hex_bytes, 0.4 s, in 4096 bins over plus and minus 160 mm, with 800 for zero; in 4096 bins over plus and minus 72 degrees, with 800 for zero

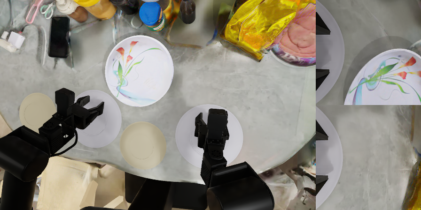R 50 676 -67, 3 86 51, 100 0 -7, 57. L -376 673 -16, 18 87 47, 93 0 -36, 57. Camera 712, -19 98 -4, 98 19 0

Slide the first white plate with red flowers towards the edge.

8008008008008008007A17E280383180080080078B
